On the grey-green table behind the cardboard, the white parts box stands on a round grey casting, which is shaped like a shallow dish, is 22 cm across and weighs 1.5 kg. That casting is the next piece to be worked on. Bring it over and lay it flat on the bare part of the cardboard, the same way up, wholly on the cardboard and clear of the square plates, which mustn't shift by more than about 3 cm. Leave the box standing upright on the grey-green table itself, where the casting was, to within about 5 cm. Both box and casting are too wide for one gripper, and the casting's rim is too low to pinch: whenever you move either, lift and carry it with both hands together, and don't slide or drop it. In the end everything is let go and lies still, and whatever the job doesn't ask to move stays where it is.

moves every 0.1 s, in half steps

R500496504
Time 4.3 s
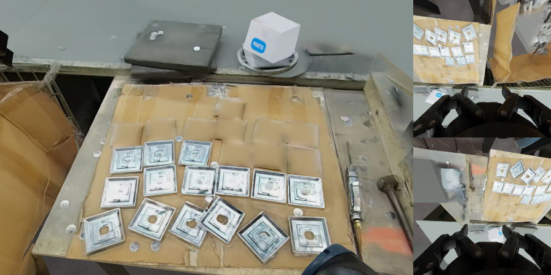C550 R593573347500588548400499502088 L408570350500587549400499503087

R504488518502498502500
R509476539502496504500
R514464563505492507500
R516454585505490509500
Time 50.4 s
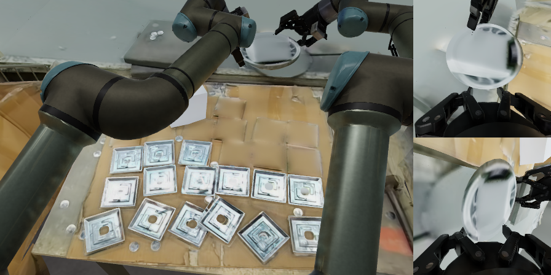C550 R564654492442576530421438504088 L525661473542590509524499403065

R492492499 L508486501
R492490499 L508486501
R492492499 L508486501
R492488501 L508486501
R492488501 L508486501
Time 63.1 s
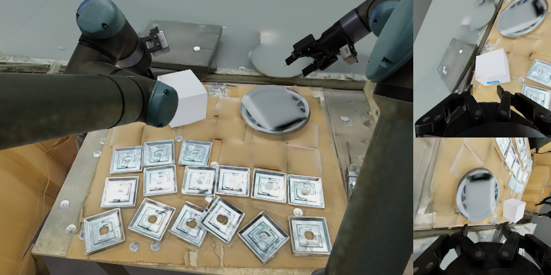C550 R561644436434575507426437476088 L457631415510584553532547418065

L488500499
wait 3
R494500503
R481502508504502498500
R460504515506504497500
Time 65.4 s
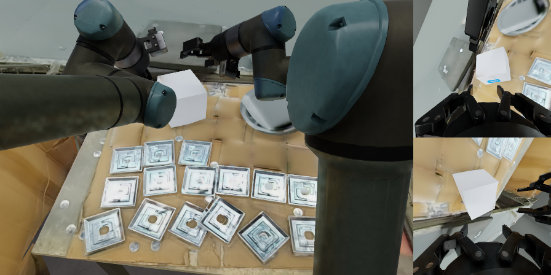C550 R483632434433560544426441468088 L456632415510584553532548418065

R494498499
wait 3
R498506500 L502506500
R498512500 L502514500
R498520498 L504524502500500500484
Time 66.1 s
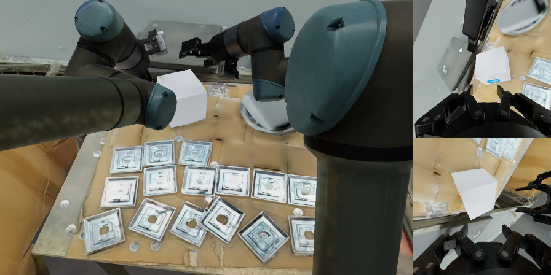C550 R482632434433559545426441468088 L456633415510584553533548418065

R498530498 L506530501500500500484
R498534498 L506532501500500500484
R496534498 L506532501
R496534498 L506532501
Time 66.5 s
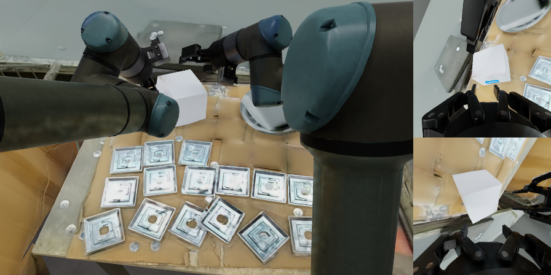C550 R482637434433559545426441468088 L457639415510584553533548418049

R496534498 L508532501
R498534498 L506532501
R498532498 L506530503
R498532498 L506532503
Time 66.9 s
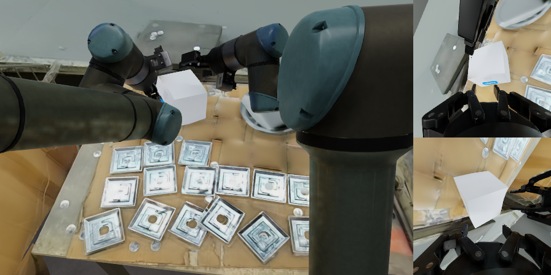C550 R482641434433559545426441468088 L458645416510584553533548418049

R498534498 L508532501
R496532497498498500500 L508530501500500500492
R493530495 L510526503500500500492
R494520497 L506518503500500500492
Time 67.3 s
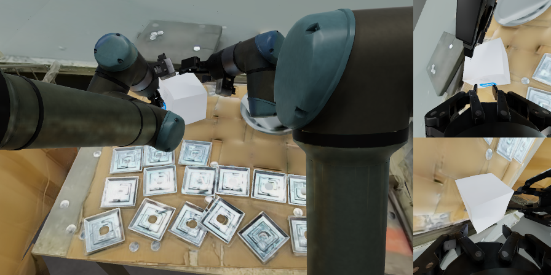C550 R481646434433560544426441467088 L459650416510584553533548418041

R494516497 L508512503
R493514495 L509508505
R489512493 L513506506
R489512493 L513502508
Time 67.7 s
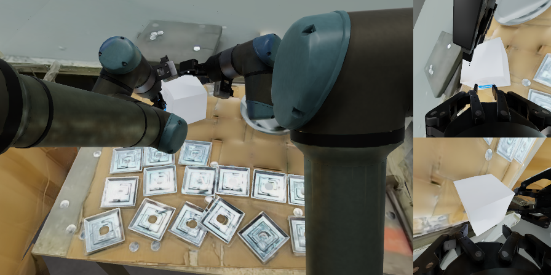C550 R479647433433559544426441467088 L460652417510584553533547418041

R491510493 L513500506
R493508495 L509500505
R493506495 L508500503
R496504497 L506498503
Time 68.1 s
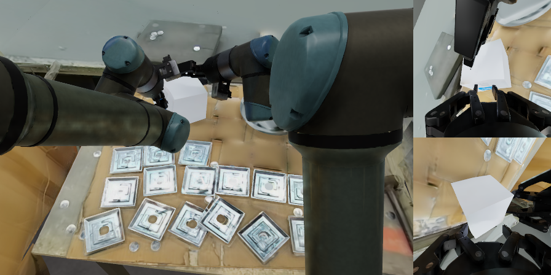C550 R478648432433560544426441468088 L462652417510584553533548418041

R496504497 L506498503
R496504497 L506498503
R496504497 L506498503
R496502497 L508496501
R496498497 L506490501
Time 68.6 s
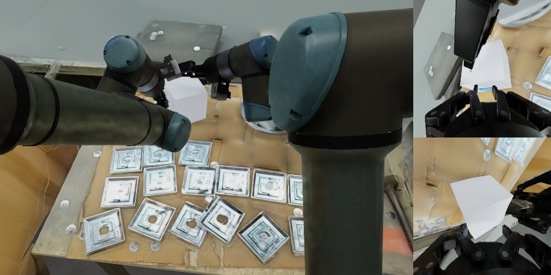C550 R478648432433560544426441468088 L462652418509584553533547418041

R496494497 L506486501
R496486497 L506478501
R496480498 L506472501
R496476498 L506468501
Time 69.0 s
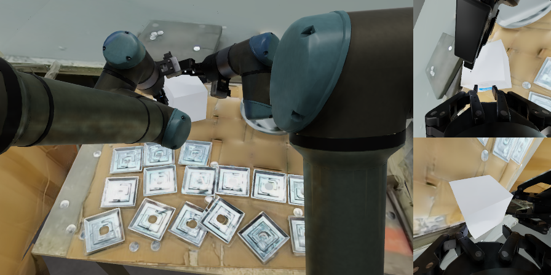C550 R478646432433560544426441468088 L462650418509585553533547418041

R496476498 L506468503
R496480498 L506474503
R496486498 L506480501
R496492498 L504486502
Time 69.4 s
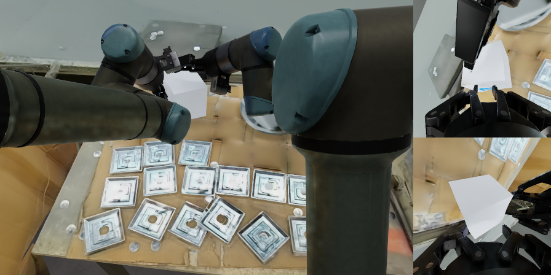C550 R478642432433560544426441468088 L462646418509585553533547418041

R496496497 L504490502
R498498498 L504494502
R498498498 L504494502
R498498498 L504494502
R498498498 L504494502
R498500498 L504494502
R498500498 L504494502
R498500498 L504494502
R498500498 L504494502
L504494502
L504496502
L504496502
L504496502
L504496502
L504496502
L504496500
L504496500
L504496500
L502498500
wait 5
R500500498 L506498501
R502498498 L510498501
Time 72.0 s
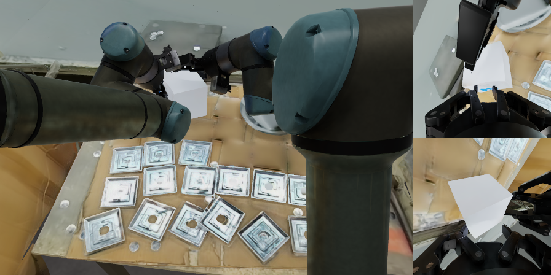C550 R478642432433560544426441468088 L463645418509584553533548418041

R510498497 L516496502
R514496496 L520496502
R518496498 L527494503
R520496498 L531496502
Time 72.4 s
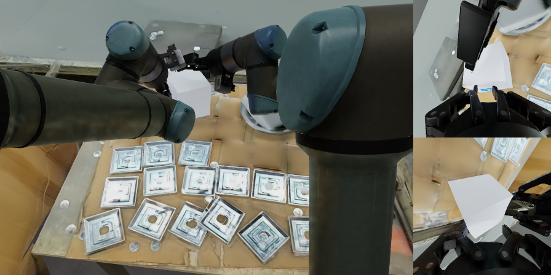C550 R481641432433560544426441468088 L466644418509584553533548418041

R526494499 L534494502
R528494497 L536494502
R528492497 L537492504
R528494497 L537494504
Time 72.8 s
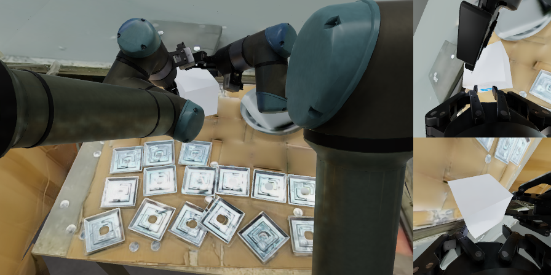C550 R487640432433560544426441468088 L471643418509584553533548418041

R528494499 L537494504
R528494499 L538494501
R528494499 L536492502
R526494497 L536492502
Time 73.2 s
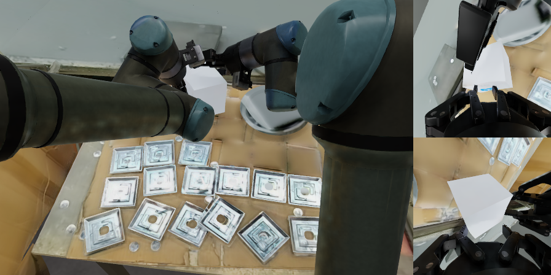C550 R492639433433560544426441468088 L477642419509584553533548418041

R526494497 L534494502
R528494497 L536494502
R528494497 L536494502
R528494499 L537494504
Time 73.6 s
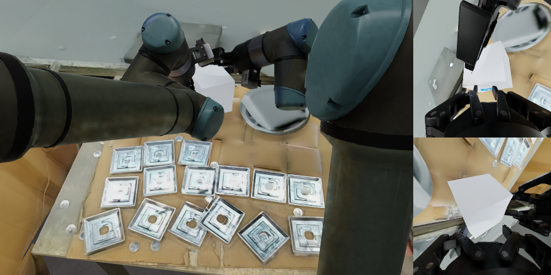C550 R498638433433560544426441468088 L483641419509584553533548418041

R528494499 L537494504
R528494499 L537492504
R528494497 L536492502
R526494497 L534494502
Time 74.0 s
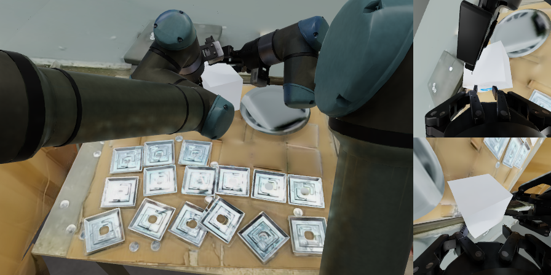C550 R503637433433560544426441468088 L488640419509584553533547418041

R526494499 L536494502
R526494501 L535494504
R526496501 L537494506
R526496501 L535494508
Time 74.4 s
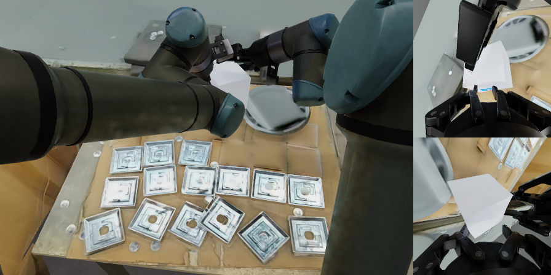C550 R510636434433560544426441468088 L495639420509584553533547418041

R527496503 L537494508
R527494505 L535494510
R525494507 L535494510
R525494509 L536494512
